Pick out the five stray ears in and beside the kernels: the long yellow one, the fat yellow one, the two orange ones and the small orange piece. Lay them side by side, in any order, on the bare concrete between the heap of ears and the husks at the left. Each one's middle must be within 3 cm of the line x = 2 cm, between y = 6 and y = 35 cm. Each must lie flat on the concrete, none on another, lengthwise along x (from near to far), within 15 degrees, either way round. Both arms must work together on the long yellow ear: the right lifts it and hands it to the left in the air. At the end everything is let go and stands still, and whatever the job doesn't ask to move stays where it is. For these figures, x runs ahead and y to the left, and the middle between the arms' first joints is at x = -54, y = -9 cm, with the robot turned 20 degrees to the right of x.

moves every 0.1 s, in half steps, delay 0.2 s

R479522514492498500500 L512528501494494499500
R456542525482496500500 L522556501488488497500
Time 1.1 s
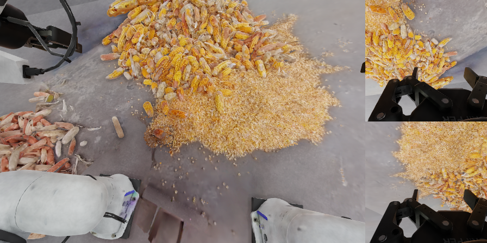C569 R600577308508587549401502513088e564534162 L419578333505588547401499512088e414533183

R420574546467494501495 L543600501480476496494
R392598564456492503495 L556630506476470497494
R372610578448490503491 L565650510472464496490
R368612589446490504495 L567660513470462495500
R366612595443490506493 L566662515469462493492
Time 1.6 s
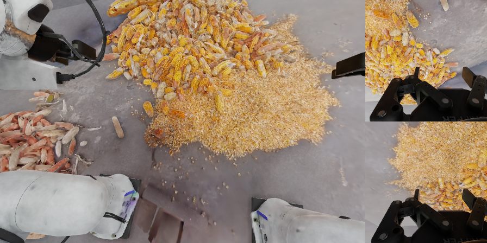C569 R588590313508594533400506508083e567525174 L426595332502593537400502500082e417528189

R366612595443492506500 L564662516469462493500
R365614593441492507493 L566662517467460493493
R363614591441492507500 L568664517467460493500
R363612591441494505493 L568662517467462493493
R364612589441494505500 L567656519469462493500
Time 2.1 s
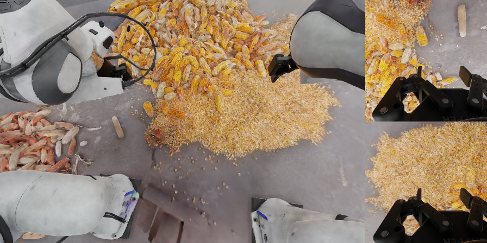C569 R566612327507600501400507498072e570510213 L438625331498598519403503475070e423514213

R364610589442494504493 L559632521473468494494
R368610589442492504500 L552612524477472495500
R371608590445492500493 L536570522485480495500
R377608592445492498500 L522536521493488496500
R398594582454492496500 L511510517498492498500
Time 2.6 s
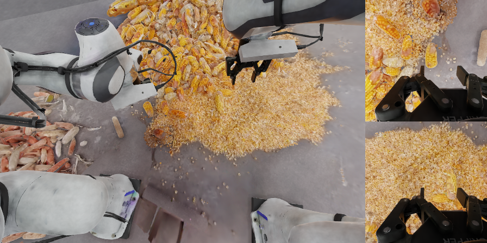C569 R541633340504594467400501490065e568517257 L448649331499600501409499458064e428507242

R416578574462494496500 L505494513
R451546555477496495500 L502490509
R478516536489498493500 L503490507
R497492522495498493500 L501492504
R504476509499500494500 L502494502
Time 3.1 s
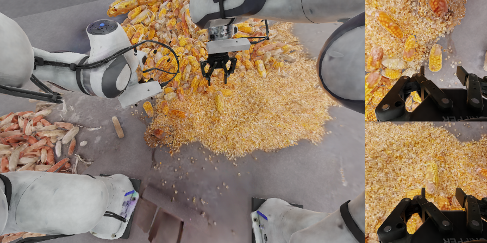C569 R525650350504584446401497487062e563538285 L449651333500600499410499456064e428507250

R505474503500498492500 L500494502
R506480501502498492500 L500494500
R504486499501498494500 L498496500
R501492496
R501496494 L499500496
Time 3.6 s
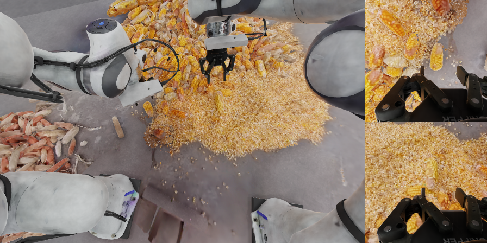C569 R526648352506584446401499487062e562541288 L449651334500600500411500455064e429507250

R503498497 L499500496
R503500497 L499502496
R503502497 L499502496
R503502497 L499502496
R503502497 L499502496
R503502497
R503502497
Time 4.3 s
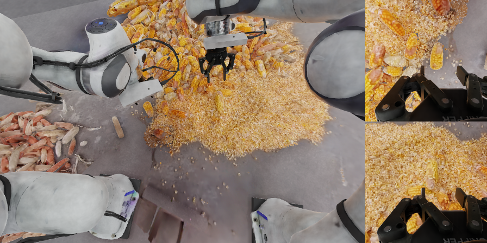C569 R526647352507584446401500486062e562541287 L449651334500600500411500455064e428507250

hold
hold
hold
hold
hold
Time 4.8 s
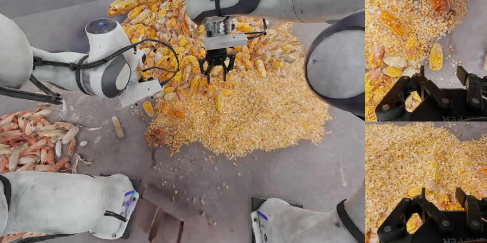C569 R526647351508584446401500486062e562541287 L449651334500600500411500455064e428507250

hold
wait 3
R497502503
hold
hold
hold
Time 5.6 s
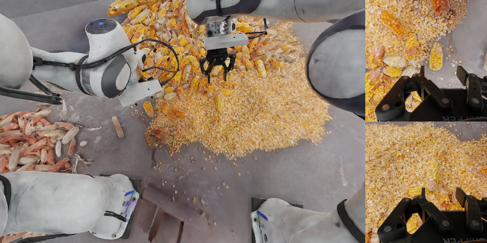C569 R526647351507584446401500486062e562540287 L449651334500600500411500455064e429507250

hold
R505528485 L500526500500502500500
R512554472 L502552500500504500500
R517570461 L503582503500506500500
R520572455 L505606507498508500500
R519558461 L504608509496508499500
R516546467 L504600511496506499500
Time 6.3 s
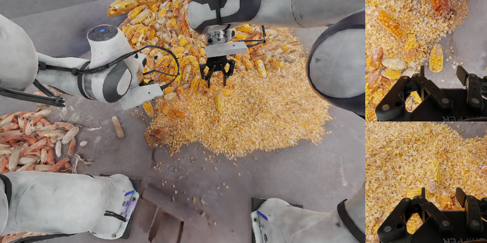C569 R527656347507584446401500487062e563540287 L449656333500600502410501457064e429508254

R511528476 L501586513
R510518484 L500570516
R508506492 L500554518
R509500496 L500544518
R508496500 L500534518
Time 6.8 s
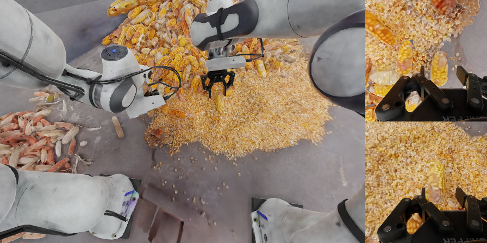C569 R528664342507584446401500487062e563540287 L450669332500600501409501459064e429511268

R508496502 L500526516
R508496502 L501522515
R506496501 L501520513
R506498501 L501520513
R504498501 L501520513
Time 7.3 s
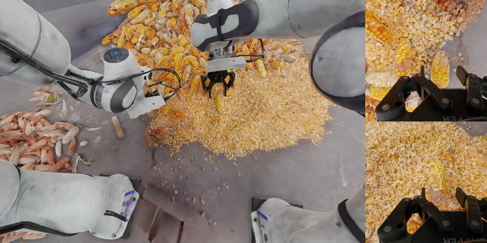C569 R528663342507584446401500487062e563540287 L450670332501600501409501458064e429512272

R502500500500498500460 L502520511498500502460
R500500500500500500460 L505516507498500500460
R500500500500500500460 L503512505498500500460
R500500500500500500460 L502504502498500500460
R494502499500500500464 L500498500500500500464
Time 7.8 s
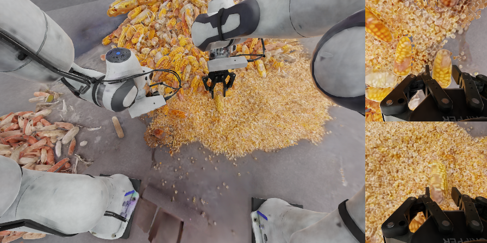C569 R530663343508584446401500486035e563539287 L450673334500600500409500459035e429513275

R492502498498500500464 L502496500500500500465
R492502498498500500465 L502496500500500500465
R494502499 L502496500
R494502499 L502496500
R494502499 L502496500
R494502499 L502496500
R494480499 L502474500
R494458499 L502452500
R496428499 L502424500
R498402502 L495398495
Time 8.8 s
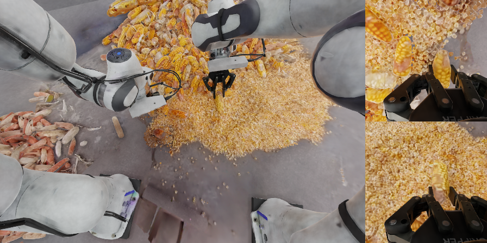C569 R529663342508584446401500486035e563538286 L450673335500600500409500458035e429513273

R500394502 L486394489
R498400502 L481396485
R496430499499504504490 L480426481
R495458497497506503490 L480456477
R495478495497506505490 L483480474
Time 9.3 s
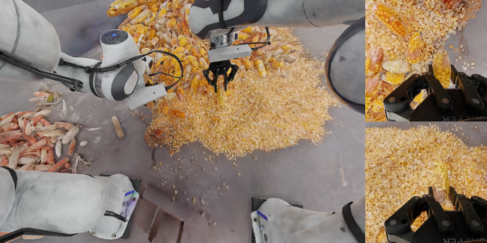C569 R530648343510584447401502484035e563534282 L452658337500600501409500458035e429509263

R497488495495506505490 L485494474
R497490495495506503490 L487496475
R497490495497506503490 L488494481
R498492498497504503490 L490490488
R502492500 L493490494
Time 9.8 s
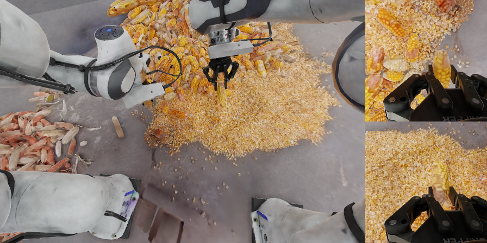C569 R529647342509584447401501485035e563533281 L451657335500600499409500458035e429508257

R502492500 L496492499
R502494502 L500496502
R500494502
R498496502 L502504502
R496498499 L502504502
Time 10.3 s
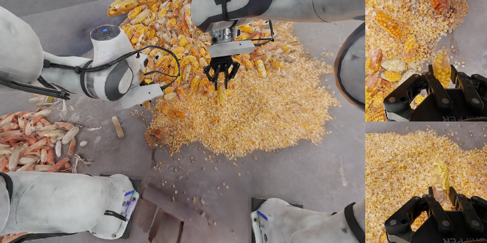C569 R529646342507584446401500487035e564533281 L449655334500600500409500458035e429508254

L502504502
L502504502
L502504502
L502504502
L502504502
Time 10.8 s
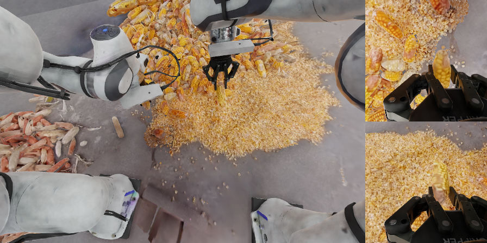C569 R529645342507584446401500486035e564533281 L449655334500600500409500458035e428508255

L502504502
L502504502
L502504502
L478504518500504500490
L452504532500508500490
L411502558500514500490
L383502576500520500490
L363504591500522502490
L356506593500524502490
R486496497500512500490 L366516589497524503490
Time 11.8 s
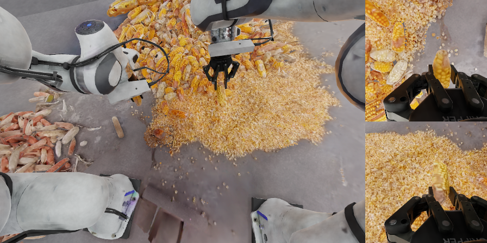C569 R529645342507584446401500486035e564533281 L435654342502600501406502466035e426509259

R471492494500526500490 L379524582497526503490
R451486491500544500490 L412548563497518503490
R437480490500558498490 L441568546497512503490
R431478489503566497490 L469576530499508506490
R429478488505568495490 L485578523501506504490
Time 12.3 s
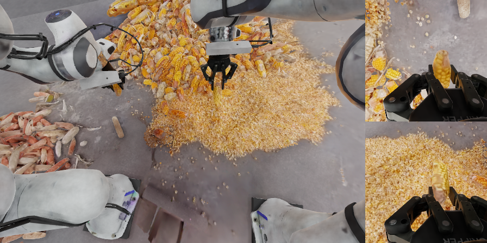C569 R523644341498583444400498501035e564532280 L414659354502600499403502477035e420512271

R431478487505570495490 L492566519503504505490
R432478483503570495490 L492552517503504505490
R440480483503562495490 L493536515503504505490
R450484485503554495490 L491524514505504505490
R470490489503538495490 L491514514505504505490
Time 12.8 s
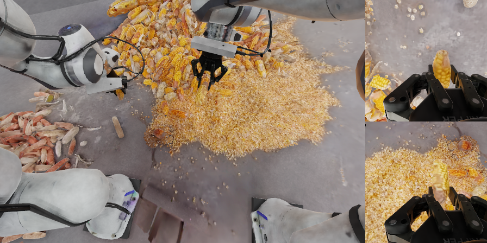C569 R509640340477583449408499540035e564528276 L413671355502600498403502478035e418517282

R483496492503524497490 L491506512505504505490
R493500496503514497490 L493502513505502505490
R496502501503510497490 L493500513505502505490
R495504503503510497490 L493500513505502505490
R495504505505510497490 L493500511503502505490
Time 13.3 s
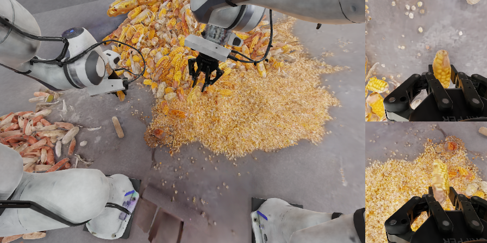C569 R506638338471583452414500551035e565524272 L413672355502600498402502478035e418518284

R495502503502508498490 L496502509
L499502506
L501502504
hold
hold
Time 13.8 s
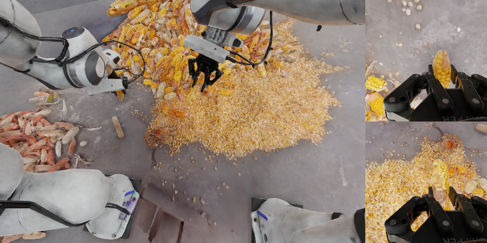C569 R505638338470583454416500555035e565524271 L412672357500600500402500479035e418518284

hold
hold
hold
hold
hold
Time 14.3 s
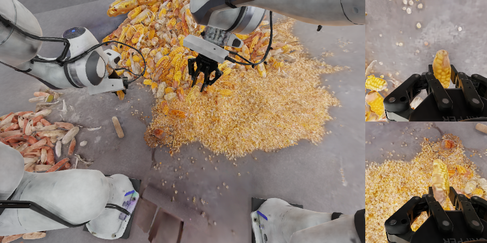C569 R505638338470584454416500555035e564524271 L412672357500600500402500479035e418518285

L500500500500500500514
L500500500500500500511
L500500498500500500511
L500500498500500500507
hold
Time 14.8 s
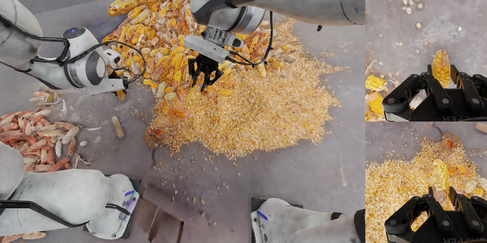C569 R505638338470584454416500555035e564524271 L412672357500600500402500479046e418518285

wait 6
L500468498
L500434498
L527398490502508500500
L552368479504514499500
L600370457507526497500
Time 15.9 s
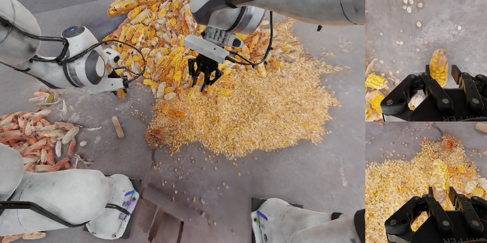C569 R505638338470584454416500555035e564524271 L412669358500600500402500479046e419516280

L636384434511536496500
L660404417511542496507
L665418410511544494507
L663424413511544494509
L657424418513544495500
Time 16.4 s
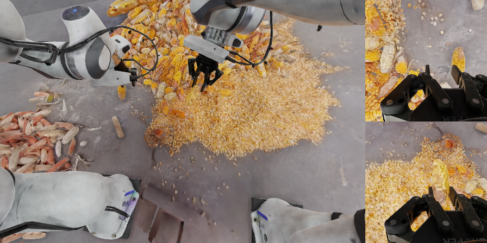C569 R505638338470584454416500555035e564524271 L436650352501600507400501499052e425509262

L655424422513546495506
L654424424513546497500
L654424424513546497506
L654426425513544497500
L649426427511544496505
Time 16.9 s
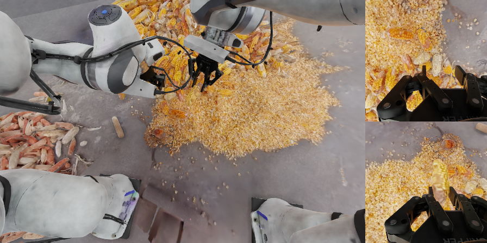C569 R505638338470584454416500555035e564524271 L467639341506599516404502527059e428507244

L645430428511542496500
L622438439509536496500
L603444451507530497500
L563460467502518498500
L531474480498510498500
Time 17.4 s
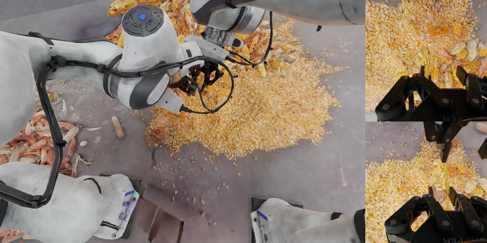C569 R505638338470584454416500555035e564524271 L495628330513597523414499551063e428507234

L509484488496504499500
L502488490
L500488490
L502488490
L502486492
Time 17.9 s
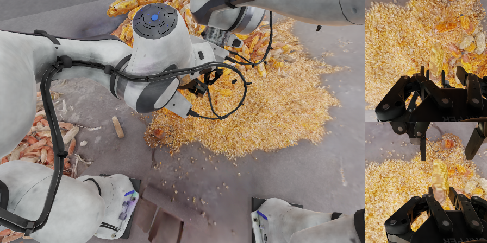C569 R505638338470584454416500555035e564524271 L498626329514596523415499553063e428508232

L501488494
L499492496
L499496496
hold
L498504500
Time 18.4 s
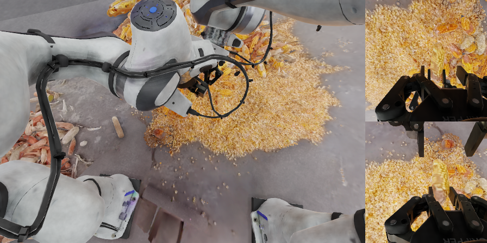C569 R505638338470584454416500555035e564524271 L499624328514597522416500554063e427508231

L498504500
L498504500
L498504500
L498504500
L498504500
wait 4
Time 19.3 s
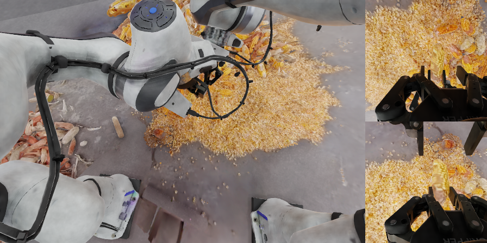C569 R505638338470584454416500555035e564524271 L498625327514597521416500554063e428508232

L504528509
L509554516
L512570521
L515580524
L517576524
L519568525
L518552520
L518538518
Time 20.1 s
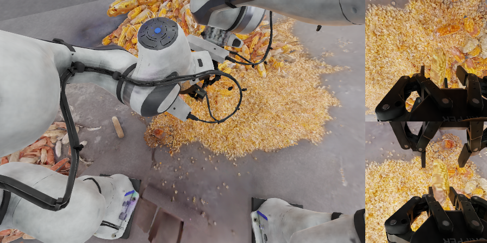C569 R505638338470584454416500555035e564524271 L498636329514597522416500555063e431507239

L519524516
L517512516
L515508514
L515506514
L513506513
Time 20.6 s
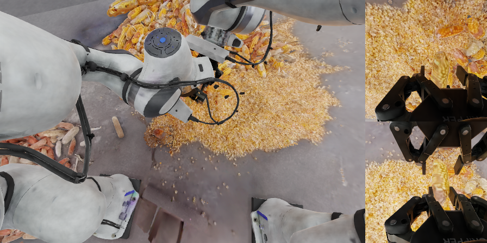C569 R505638338470584454416500555035e564524271 L499640330514597521416500555063e434507245

L513506513
L512508511500500498460
L510508508500500498460
L507506504500500500460
L502504500500500500460
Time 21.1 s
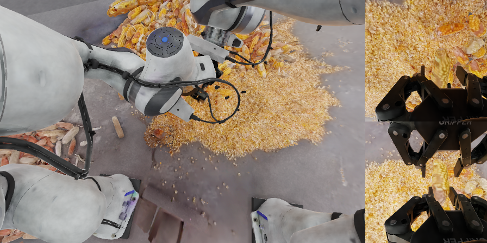C569 R505638338470584454416500555035e564524271 L500640331514596522416500554046e434507246

L502500498500500500465
R497498497 L500500498500500500465
R497498497 L499500496500500500465
R497498497 L499500496
R497498497 L499500496
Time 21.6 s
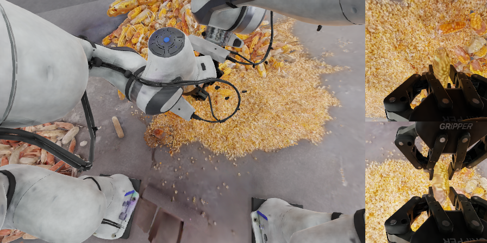C569 R506639338470584454416500555035e564524271 L501641332514597522416500554034e434508248

R497498497 L498500498
R497498497 L498500498
R497498497 L498500498
R497498497 L498500498
R497498497 L498500498
R497498497 L498500498
R497498497 L498500498
R497498497 L498500498
R497498497 L498500498
R497498497 L498500498
R497498497 L498500498
R497498497 L498500498
R497498497 L500498498
R496498499 L500498498
R496498499
R496498499502500500531
R498498500502500500531
R498496500502500500531
R502498500500500498525
R515504505500502498513
R523510507
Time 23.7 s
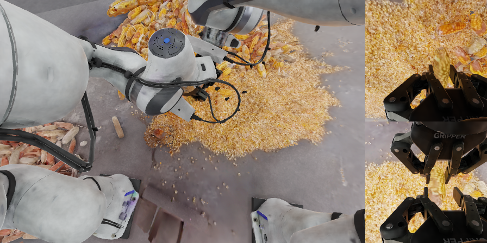C569 R502637337470583454415499553065e564524271 L501641331514597522416500555034e434508248

R523514507
R518512504
R510510502
R502506500
R498504502
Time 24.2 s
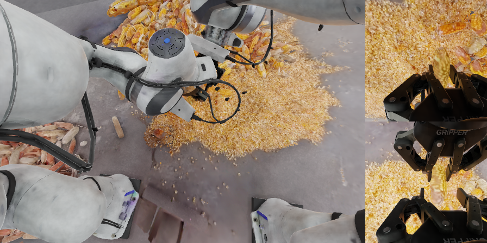C569 R505638338470584454416500555065e565523270 L501641331514597522416500555034e434508248

R498504502
R507478516
R516452530
R540426542
R563404549
R597406542 L472502508498492500490
R620414531 L443508518498484502490
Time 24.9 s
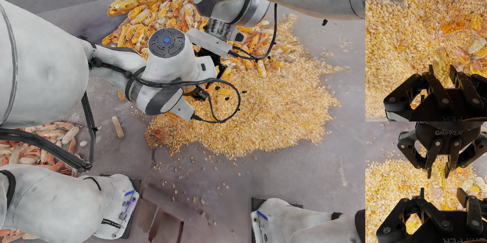C569 R508631342469583454417499556065e566523270 L501641331514597522416500554034e434508248

R635428518501494496500 L399516531496472501490
R641438511501494496500 L365522538493462503490
R640442506501494496500 L339526542493454505490
R638444506501494496500 L330526544493452505490
R624448503501492496500 L329526542493452505490
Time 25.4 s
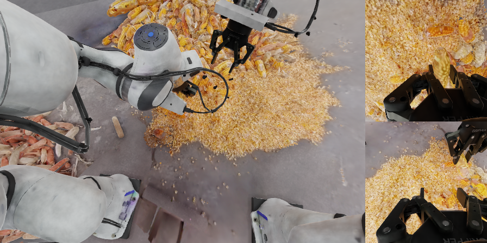C569 R530619347468583455418499557065e571520267 L485643338511597521408502538034e433508249

R612452504501492496500 L331528540493452505490
R573466502501492496500 L334530539493452505490
R543478499501492496500 L336532539490452506490
R521488497501492496500 L339538540489452506490
R513492495501492496500 L343546541487452505490
